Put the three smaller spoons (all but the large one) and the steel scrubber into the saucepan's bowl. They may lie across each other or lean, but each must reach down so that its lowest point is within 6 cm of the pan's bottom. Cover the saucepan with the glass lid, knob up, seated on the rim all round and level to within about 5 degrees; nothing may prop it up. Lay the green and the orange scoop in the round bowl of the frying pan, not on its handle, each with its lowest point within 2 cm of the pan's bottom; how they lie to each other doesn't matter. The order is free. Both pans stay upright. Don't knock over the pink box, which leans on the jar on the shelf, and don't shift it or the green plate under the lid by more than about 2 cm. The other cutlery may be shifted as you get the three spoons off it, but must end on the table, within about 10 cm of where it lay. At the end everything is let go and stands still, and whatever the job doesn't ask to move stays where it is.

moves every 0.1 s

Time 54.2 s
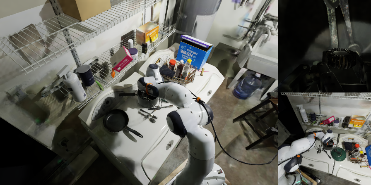C551 R515751441488599505448498415036e562648330

R511514496500501496490
R511514496500501496490
R511514496500501496490
R511514496500501496490
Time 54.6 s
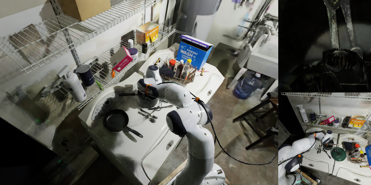C551 R515754441488599505448498415036e561649331

R511514496500501496490
R511510496500501496518
R511507496500501496518
R511505496500501496518
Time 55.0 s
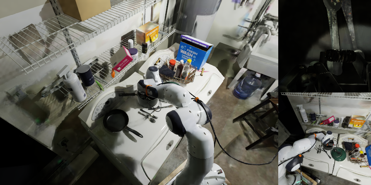C551 R515756441488599505448498415048e561650331

R511504496500501496510
R512504496500501496500
R510503496500501497500
R507501496
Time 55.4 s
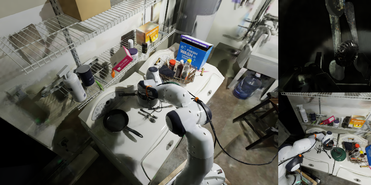C551 R517757440491599505447499415054e561650331

R504499497
R501497497
R500497498
R500497498
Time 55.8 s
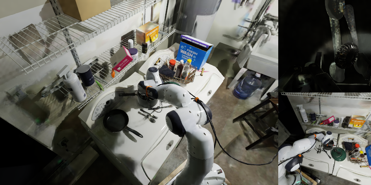C551 R518757440492600505447500415054e561649331

R500498499
hold
hold
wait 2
R500484500
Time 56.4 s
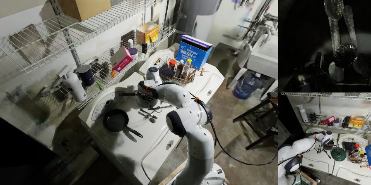C551 R518756440491599505447500415054e561649330

R500468500
R500448500
R501434498
R509429499
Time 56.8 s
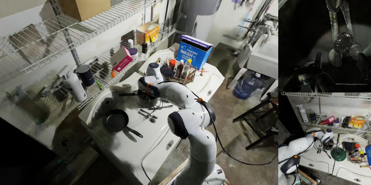C551 R518743440491599507447501415054e563645327

R516431500498499498500
R529450503499493495506
R538469506501486493506
R532487505500486494506
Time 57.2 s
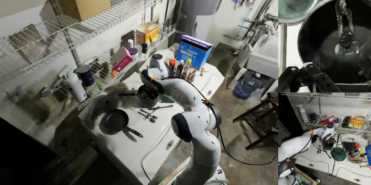C551 R526727442495599510451506413060e565641322

R536497506500484493506
R539502505500482493505
R535502503500483493500
R539502503500483494505
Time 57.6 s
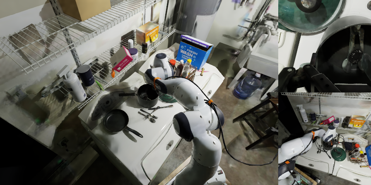C551 R537727444501599511464511407066e567641322

R541501504501483494505
R541500505502484495500
R530500504502487496500
R525501503502489497500
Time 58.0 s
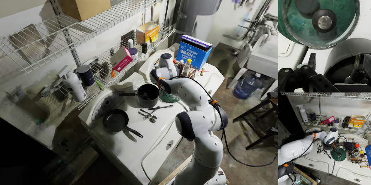C551 R549727446506599513475514404071e570640322

R520501503502490498500
R519501503501490498500
R518501503501491498500
R516500503501492498500
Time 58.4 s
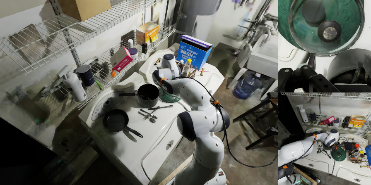C551 R554728446507599514482515403071e571639321

R513500503501493499500
R511500503501493499500
R510500503501494499500
R510500503501494499500
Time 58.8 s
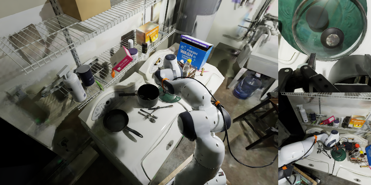C551 R558728447509598515485517403071e572639321

R509500503501494500500
R506500502500495500500
R504500501500496500500
R502500501500496500500
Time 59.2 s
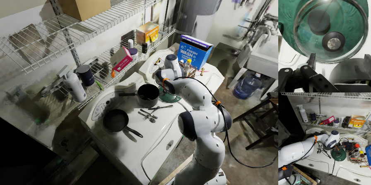C551 R559728447509598516486517402071e572639321

R501500501500496500500
R501500501500496500500
R501499501500496501500
R501499502500497501500
R500500501
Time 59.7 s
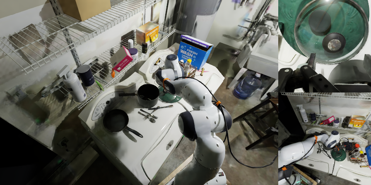C551 R560728448509598516489517402071e572639321

hold
R497500500
R496500500
R497500500
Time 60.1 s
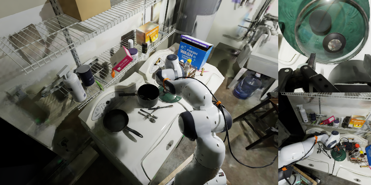C551 R560728448509598516490517402071e573639321

R498500500
hold
hold
hold
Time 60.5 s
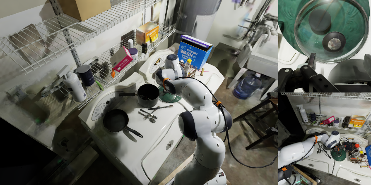C551 R560728448508598516490517402071e573639321

hold
hold
R501514503
R502527505501500501500
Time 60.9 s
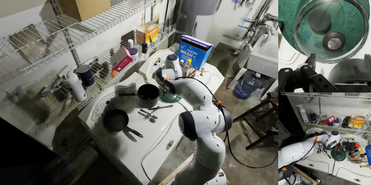C551 R560729448507598516490517402071e573639321

R503541507501500502500
R504548509
R503545509500500502500
R502539509
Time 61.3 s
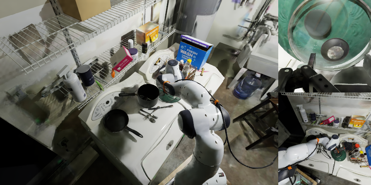C551 R561741449505598517489517402071e573641324

R501531508
R500525508
R499518506
R499515506
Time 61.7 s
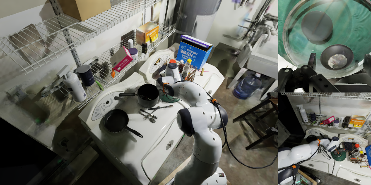C551 R561747450505598517489517402071e573643327

R499514505
R499514505
R499514505
R500515505
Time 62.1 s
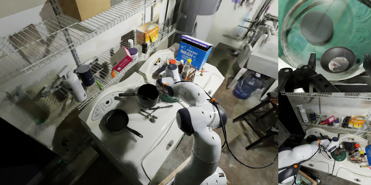C551 R561750451505598517489517402071e572644328

R500515505
R500513505
R499510505
R499507504
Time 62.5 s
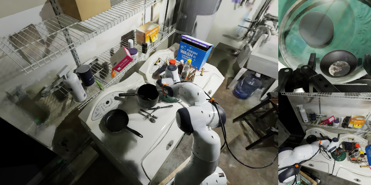C551 R562752451505598517489517402071e572645329

R498505504
R499505504
R499505504
R499504504
R499503504
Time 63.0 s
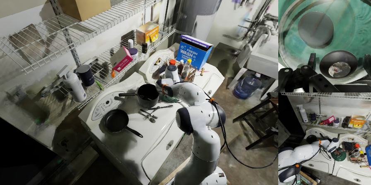C551 R561753451505598517489517402071e572646330

R499501504
R499500503
R500499502
hold
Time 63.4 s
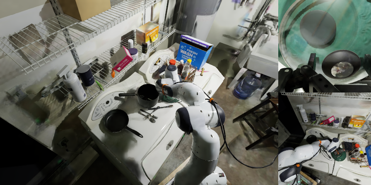C551 R561753452505598517489518402071e572646330

hold
hold
hold
hold
R500500499500500501460
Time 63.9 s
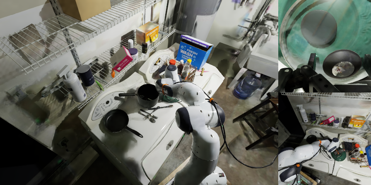C551 R561753452505598517489518402069e572646330

R500500499500500501460
R501500499500500500460
R500500499500500500460
R500500499500500500460
